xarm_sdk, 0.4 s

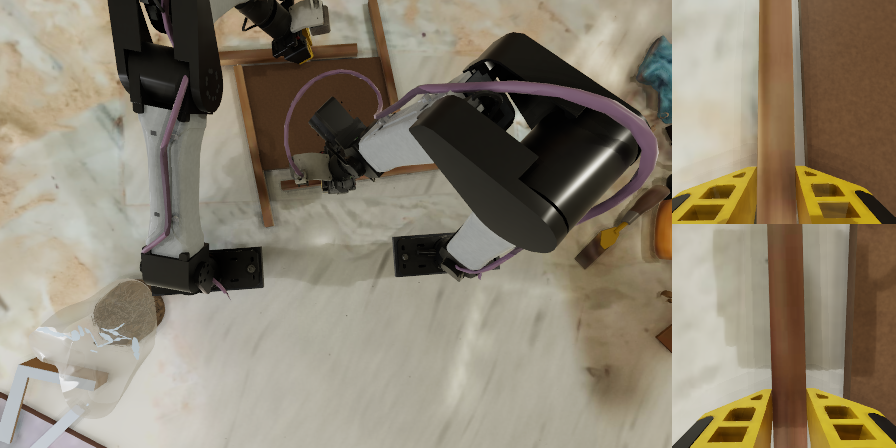R 181 -5 35, -5 37 -93, 100 6 -3, 19. L 488 14 30, -1 -56 -83, -100 -2 3, 21. Camera 57 3 673, 3 -4 -100, -7 -100 4
right.set_servo_cartesian([181.2, -5.1, 35.4, -178.0, -22.2, 93.0])
right.set_gripper_position(169)
left.set_servo_cartesian([488.0, 14.2, 29.8, 177.9, -33.9, -87.6])
left.set_gripper_position(187)

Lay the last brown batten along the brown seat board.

right.set_servo_cartesian([188.1, 2.9, 34.8, -180.1, -22.5, 93.2])
right.set_gripper_position(0)
left.set_servo_cartesian([493.4, 7.7, 31.6, 179.3, -33.8, -88.1])
left.set_gripper_position(0)
